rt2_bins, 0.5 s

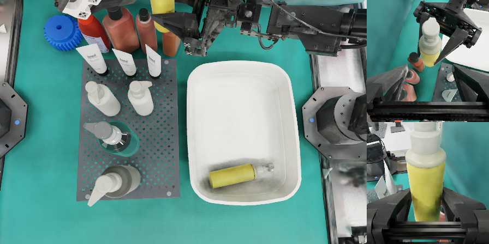R 167 10 276, 25 95 -18, 97 -25 1, 38. L 151 65 368, 20 -71 -67, -96 -27 0, 65. Camera -127 -8 691, 18 -5 -98, 0 -100 5

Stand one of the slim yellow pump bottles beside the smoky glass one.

0 128 129 128 129 129 128 255 131 118 125 127 128 127 0
